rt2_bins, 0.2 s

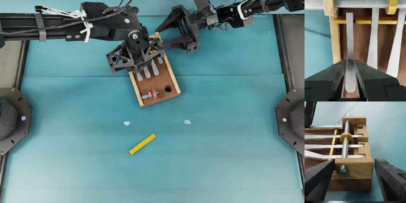R 266 -26 51, -32 94 -12, 95 32 -2, 45. L 153 50 59, -1 1 -100, 36 -93 -2, 7. Camera -134 -1 685, 28 1 -96, 1 -100 0

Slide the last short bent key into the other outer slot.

0 128 128 128 128 128 128 253 127 127 127 128 130 128 255
